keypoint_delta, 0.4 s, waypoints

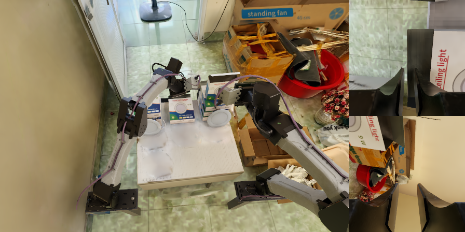R 274 591 492, -10 28 95, 2 -96 29, 29. L 9 862 640, 48 84 25, 8 24 -97, 14. Camera 896, -2 86 51, 100 2 0

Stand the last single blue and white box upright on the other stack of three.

R500500500500505498500496501 L500506500500502495499500504
